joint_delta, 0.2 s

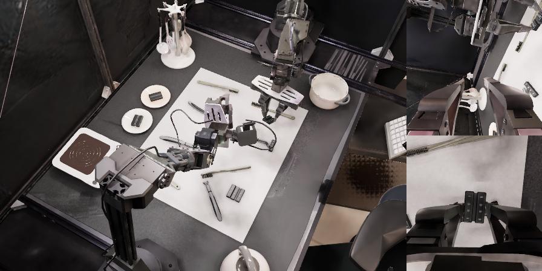R joints 15 5 29 -1 50 -156, -90 -117 67, -4 12 -99, -99 13 5, 27. L joints -4 10 44 -18 -46 84, 18 -32 167, 16 -97 -18, -27 13 -95, 28. Camera -244 589 989, 27 -49 -83, -88 -48 0

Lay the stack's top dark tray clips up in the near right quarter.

R507558426521601463473 L501500499500499499499
